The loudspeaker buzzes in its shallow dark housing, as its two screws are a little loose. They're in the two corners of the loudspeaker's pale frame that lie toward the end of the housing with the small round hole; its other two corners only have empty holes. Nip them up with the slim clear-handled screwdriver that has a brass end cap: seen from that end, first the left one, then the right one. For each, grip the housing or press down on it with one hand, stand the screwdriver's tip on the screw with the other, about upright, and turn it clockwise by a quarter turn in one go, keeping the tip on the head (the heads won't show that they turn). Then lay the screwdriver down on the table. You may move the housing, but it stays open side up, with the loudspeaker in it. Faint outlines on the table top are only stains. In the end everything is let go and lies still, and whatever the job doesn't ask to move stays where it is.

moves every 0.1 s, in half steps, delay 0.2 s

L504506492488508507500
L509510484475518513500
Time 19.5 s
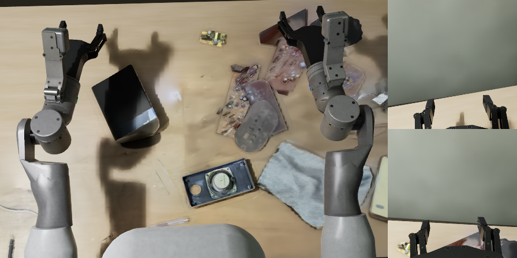C576 R558731373484525596599501516073e572728230 L444736369512526596599497488072e437731226

L515506475475522515500
L522512465475522515500
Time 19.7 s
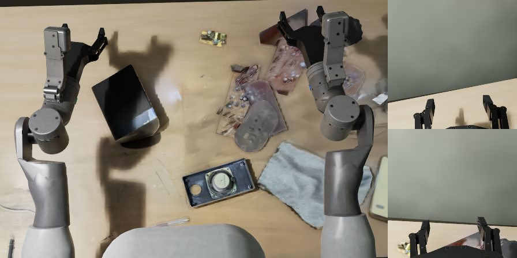C576 R558731373484525596599501516073e572728230 L445738367517536592598500482072e433730227

L529522453473522513492
L531524448473522513492
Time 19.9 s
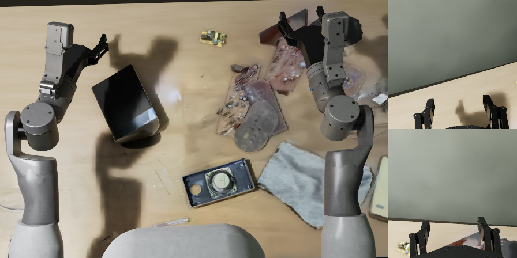C576 R558731373484525596599501516073e572728230 L447740363522546586597503474072e428729229

L520514467485514509494
L520514467488514507493
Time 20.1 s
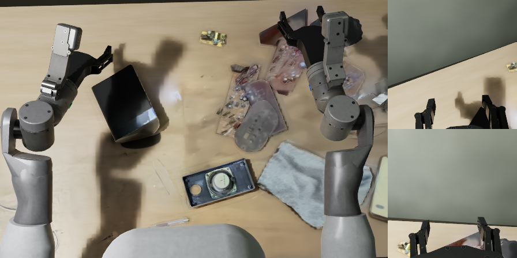C576 R558731373484525596599501516073e572728230 L451743357526555579594504467066e424728229

L527524449481518509494
L522520455484516507500
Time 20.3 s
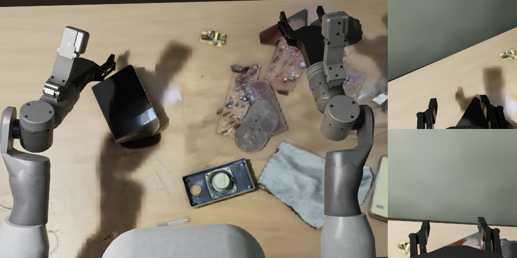C576 R558731373484525596599501516073e572728230 L452744355527558577593504464064e422727230

L525520453484516507494
L527526445481516509494
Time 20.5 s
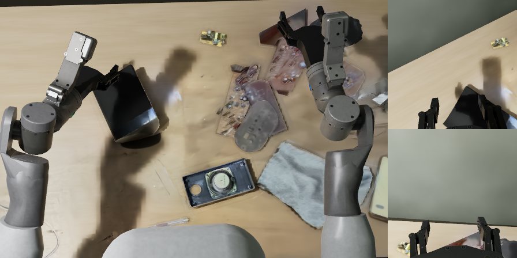C576 R558731373484525596599501516073e572728230 L454746350530564571591504458060e418726229

L527522447485516509500
L527522445485518509494
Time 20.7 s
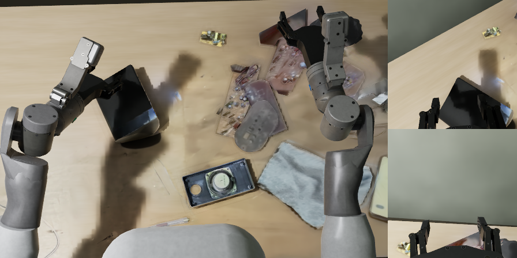C576 R558731373484525596599501516073e572728230 L457749345532569565588504453056e416724229

L529526439483518509495
L529526439483518509500
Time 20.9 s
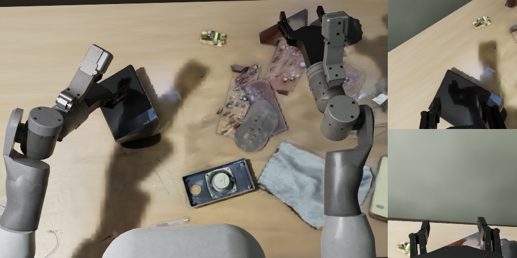C576 R558731373484525596599501516073e572728230 L459751340533573559585504447053e413723229

L529524437483518509494e421442524
L521526439485518513494e412428535
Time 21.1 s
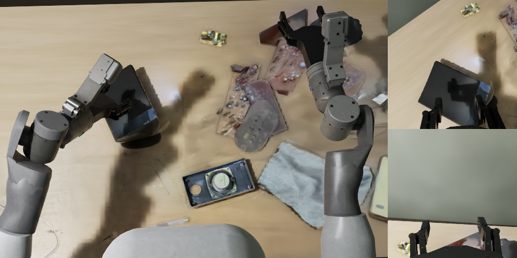C576 R558731373484525596599501516073e572728230 L464755331536579551580502440049e408720230

L516528433485520517500e426430538
L508518460491512512500
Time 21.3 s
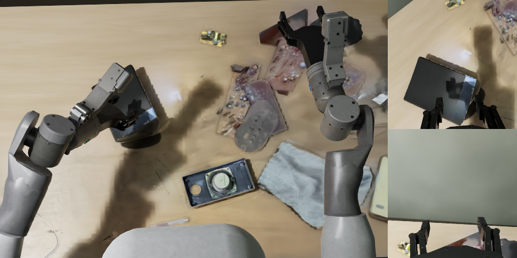C576 R558731373484525596599501516073e572728230 L467757325536582544577500436045e401714232

L512514463493512510494
L521518445489516509494
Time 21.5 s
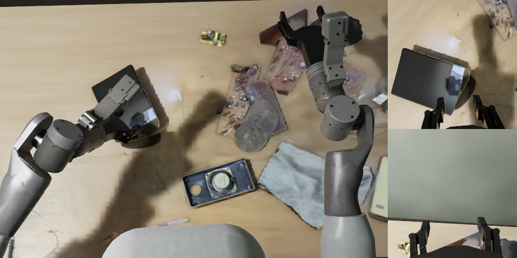C576 R558731373484525596599501516073e572728230 L468759321535585539574501433044e396710235

L522522435487518513500
L512514463493512510500
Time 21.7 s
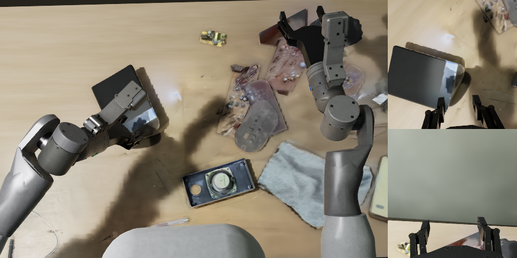C576 R558731373484525596599501516073e572728230 L470761315534588533570500428039e393706238

L510512462495514510495
L517516445491516512495
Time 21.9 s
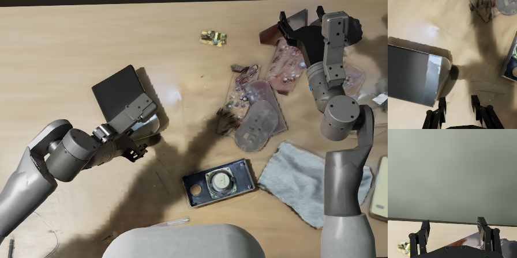C576 R558731373484525596599501516073e572728230 L472763310533590530567500426038e392703240

L520520433489518513500e489458551
L510510462493512510500
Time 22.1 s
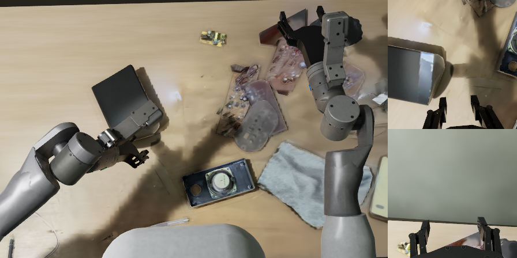C576 R558731373484525596599501516073e572728230 L473764306531591526563500423036e391701243

L508510462495514512495
L513514445493516516495
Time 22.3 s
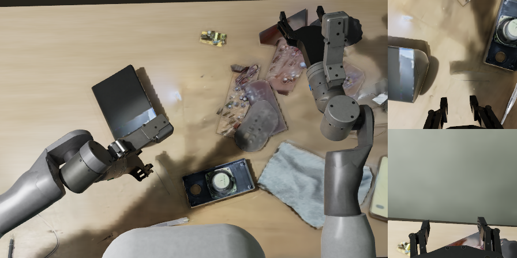C576 R558731373484525596599501516073e572728230 L475766299528594520558500419034e390697247

L520514435491520516500e513472559
L515512439491520518500e520470569
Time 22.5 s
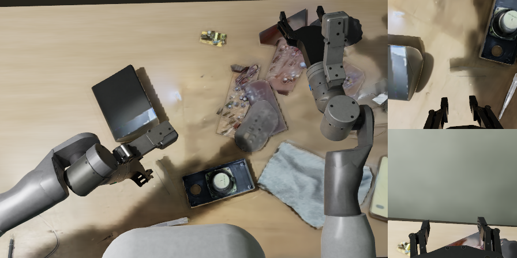C576 R558731373484525596599501516073e572728230 L476767295525595517556500417031e390695250

L513512437493522522500
L513510451495518518500
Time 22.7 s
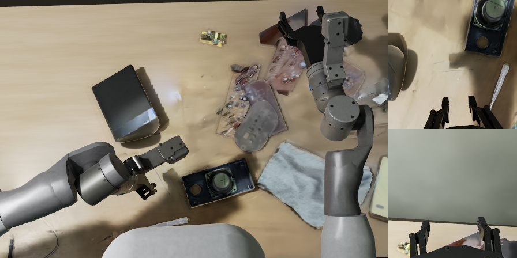C576 R558731373484525596599501516073e572728230 L477769288521597511550500413029e392693256

L511508453495518518500
L506508456495516520500e545484563
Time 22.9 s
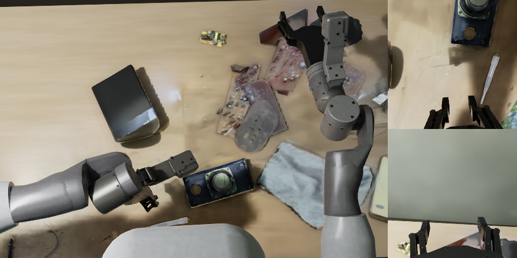C576 R558731373484525596599501516073e572728230 L479770281513599507543501410029e396691264

L506506462497516518500
L501504482499510510500
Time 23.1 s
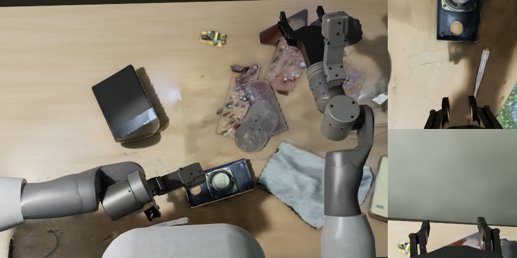C576 R558731373484525596599501516073e572728230 L480771276508600504539501408029e399691267

L501504484497508512500e536470546
L499504480495510516500e549460559
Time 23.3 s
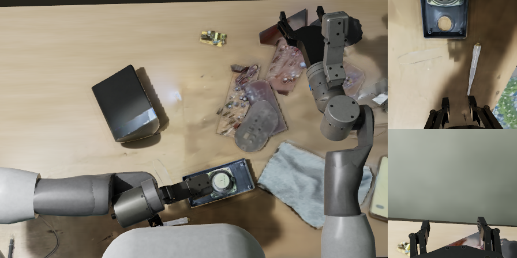C576 R558731373484525596599501516073e572728230 L480772273502600503534502406029e404689274

L499502488499512516500
L497502490499508512500
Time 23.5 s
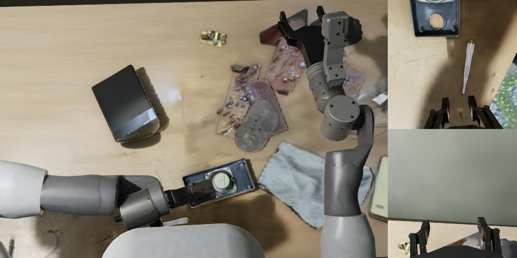C576 R558731373484525596599501516073e572728230 L480772270499600500532501405029e407687277

L499502490500506508500e540466536
L499506490495508514500e556456545
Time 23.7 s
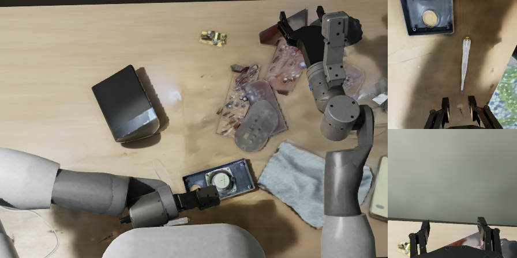C576 R558731373484525596599501516073e572728230 L480772268493600500528502404029e412684282

L494508496495514520500
L498510498495514520500
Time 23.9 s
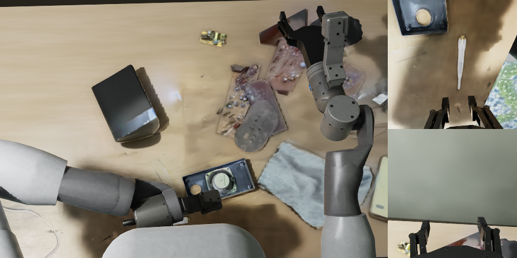C576 R558731373484525596599501516073e572728230 L480773267490599498527501404029e416682285

L498506498495508512500e557464529
L500502504e531468518
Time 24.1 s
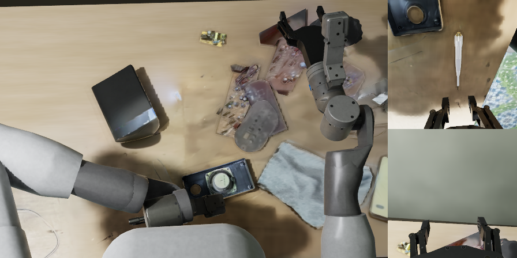C576 R558731373484525596599501516073e572728230 L480774266481598496521500402029e424678290

L495500510
hold
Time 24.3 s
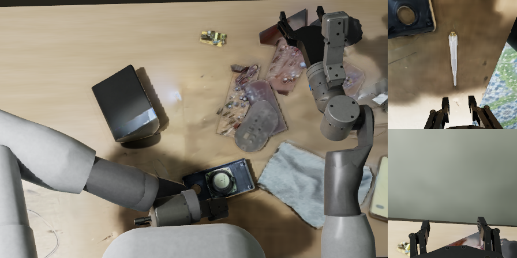C576 R558731373484525596599501516073e572728230 L480774266480598495520499402029e427676291

hold
hold
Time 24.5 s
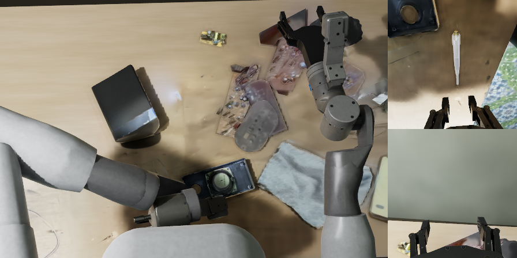C576 R558731373484525596599501516073e572728230 L480774266480598495520500402029e429675292

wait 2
L520522501500502506500
L538544502499502514500
L536544500497502512500e595502513
L526542501497502510500e582496508
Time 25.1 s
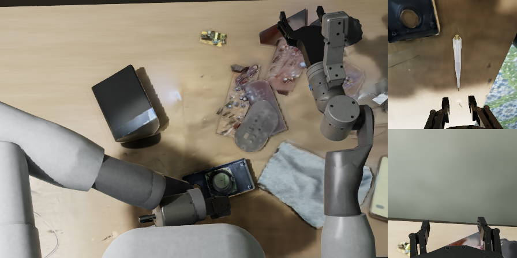C576 R558731373484525596599501516073e572728230 L483778266475597495519500402029e436676293

L518538509501502512500
L516536503499500510500
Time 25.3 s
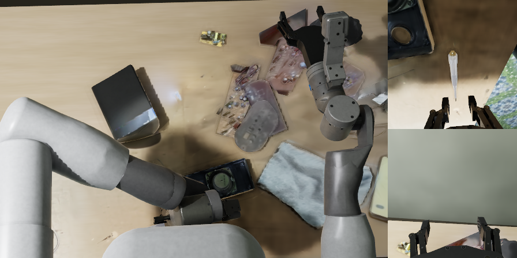C576 R558731373484525596599501516073e572728230 L486781266473596494518499402029e443677294

L512528499498500508500
L504524498
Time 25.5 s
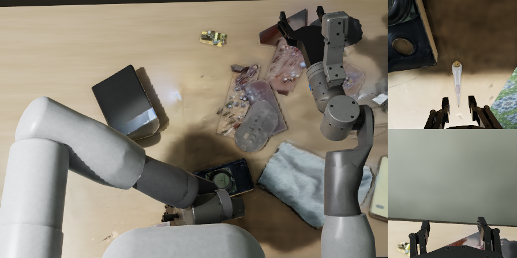C576 R558731373484525596599501516073e572728230 L488785267469595495518500402029e449678294

L502520496
L498516496
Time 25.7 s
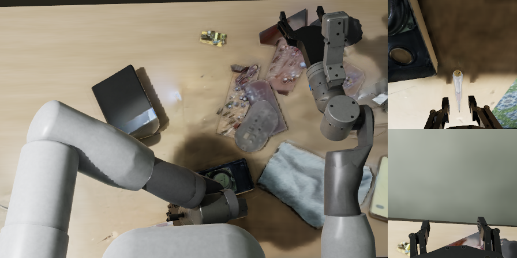C576 R558731373484525596599501516073e572728230 L489788267467594494518500402029e452681293

L500514496500500500494
L498512498500500500494
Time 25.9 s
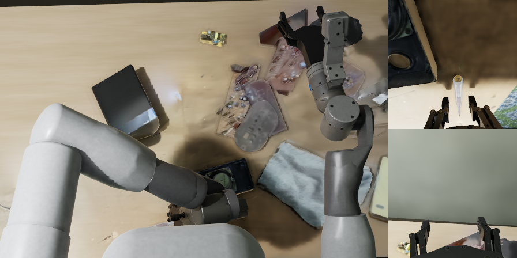C576 R558731373484525596599501516073e572728230 L489790267467594494518500402029e452682292

L500510498498500500493
L500508498
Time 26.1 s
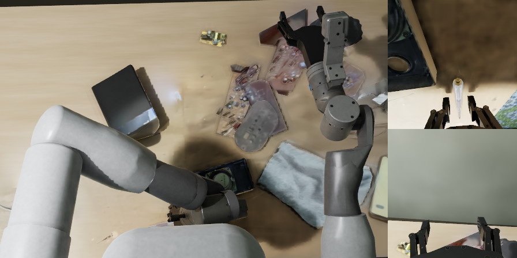C576 R558731373484525596599501516073e572728230 L489791267467594495518501402025e452683292

L500506498500500500495
L500506498
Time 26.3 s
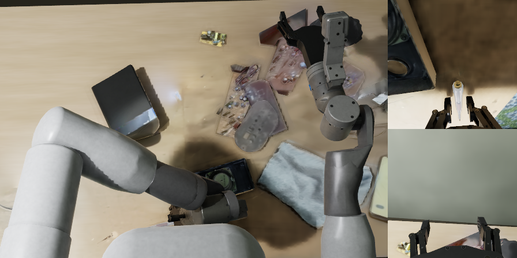C576 R558731373484525596599501516073e572728230 L489792267466594494518500402021e452684292

L498506498
L498506498
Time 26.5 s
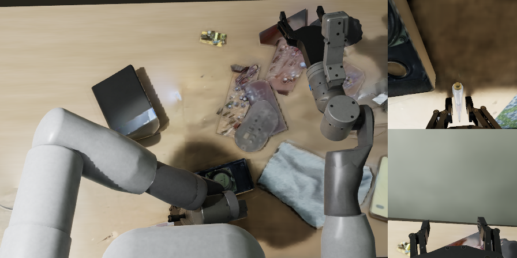C576 R558731373484525596599501516073e572728230 L489793267467594494518500402019e452684291

L500504498498500500482
L500502500498498500482
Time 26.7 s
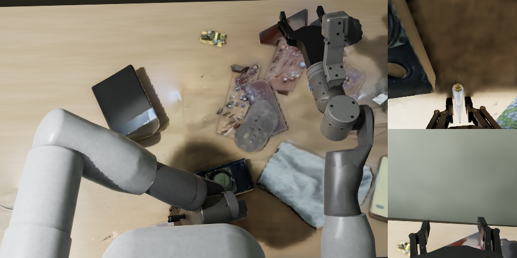C576 R558731373484525596599501516073e572728230 L489793267467594495517501402018e452685291

L500500500500498500489
L500500500500500500489
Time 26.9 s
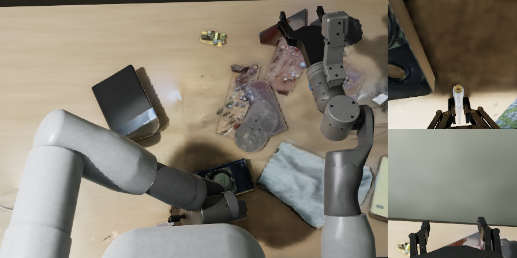C576 R558731373484525596599501516073e572728230 L489793267467594494517500402012e452685291

L500500500500500500489
hold
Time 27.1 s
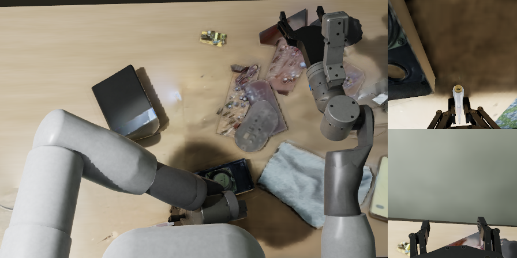C576 R558731373484525596599501516073e572728230 L489793267467594494518500402012e452685291

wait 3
R493516474494494498500 L500478500500500492490
R487532449488488495500 L502456500503502484490
R492528458490490495500 L502464502503502488490
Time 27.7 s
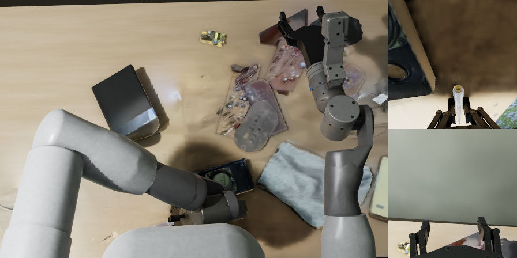C576 R557732371483526595598501517073e573728228 L489792266468595494518500402012e450684292

R492526458490490495488 L506456506503502482490
R487532445488488495488 L509438513506504472490
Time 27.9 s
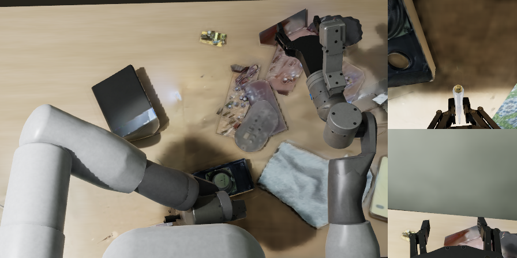C576 R556735367480529594598500520073e574728225 L489789266472596495517500402012e447682292

R492528458492492496492 L506450508505502478490e454452507
R490528455492492496488 L513460513505502478490e460454504
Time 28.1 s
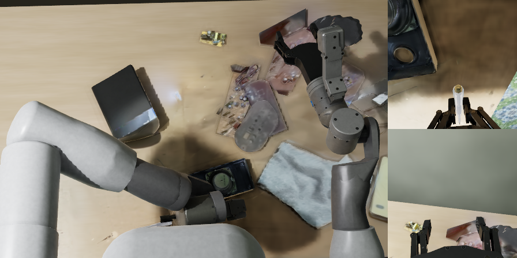C576 R555737363477533592597499524066e576727222 L490784267479598497516500401012e442679293

R487532445488488495489 L519458525508506472490
R490528457490490495493 L511468517505504480490
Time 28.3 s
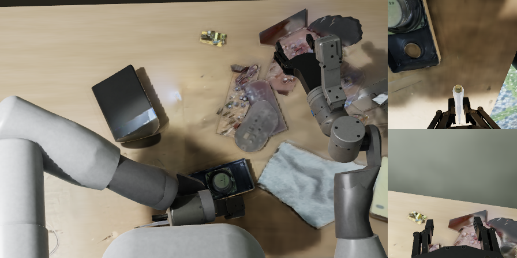C576 R554740358475536590596499528058e578726218 L491779269490599499515501401012e435674294

R490526457492492496489 L517474517503502478490
R485532445490488495490 L533472526504504470490e454466492
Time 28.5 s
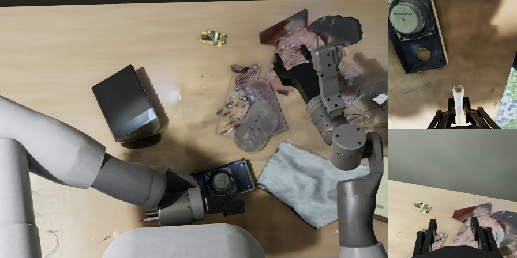C576 R553744353472540587595498531052e580725215 L493775271498600502514502401012e430672293

R488528455490490495494 L521478521503502480490e474464497
R492530456490492495489 L519480525505504480490
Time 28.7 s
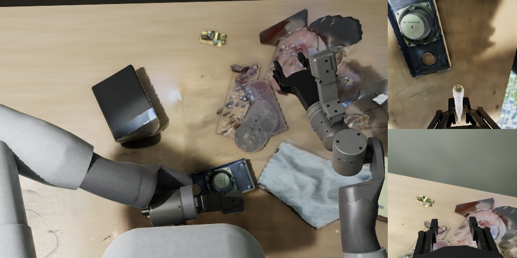C576 R551746348469543585594498535043e582724212 L497773273509600503513501401012e426669292

R487534445490490495490 L532478530504506470490
R490528455492492496493 L521482523501504480490
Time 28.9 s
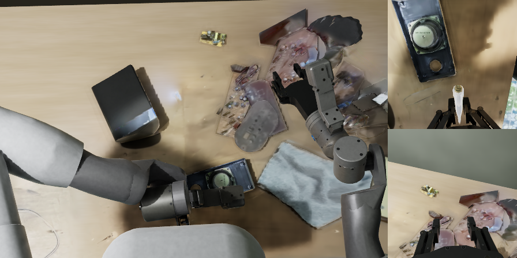C576 R551748345468545583593498537041e583723210 L498771275514599504512503401012e423667292

R488526455492492496489 L521484523501502480490
R485532445490490495490 L534480530502504470490
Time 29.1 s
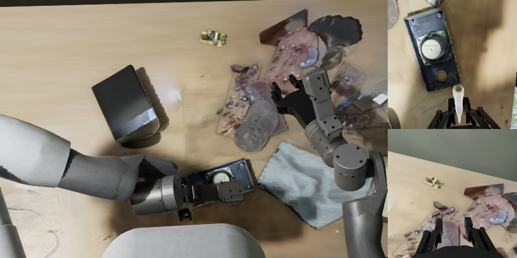C576 R550751340466549581592498540034e585722207 L501769278524597505510502401012e419666290

R488528455492492496494 L519486523501502480490
R490528455492492496489 L515486523501504482490
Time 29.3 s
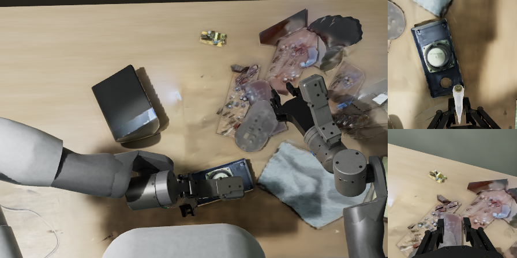C576 R548755334464552577590498544025e586720203 L506767281536593505508502400012e415665289

R487532445492490496490 L527482525502506472490
R488526457494492498493 L515488525501502480490
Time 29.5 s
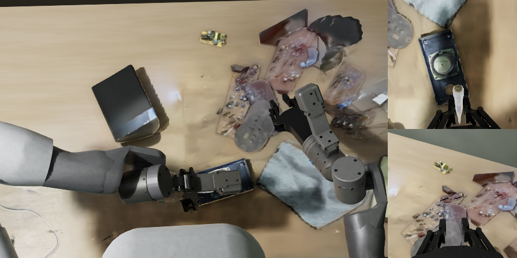C576 R548757331463554576589497545022e587719201 L507766283540592505507502400012e413664287

R488528455492492498492 L511490521499502480490
R487532445490492495493 L521484523500504472490
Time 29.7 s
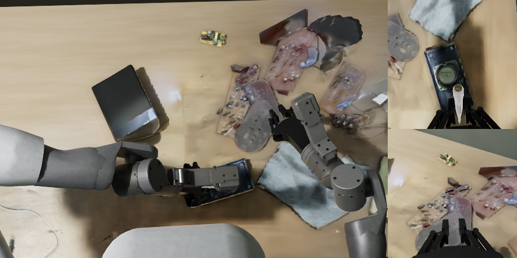C576 R546760326461556573588497548015e589717199 L510764285549587504506502400012e410664286

R488526455492494496500 L509490521499502480490
R486526455494492498494 L507494516499502480490e475516481
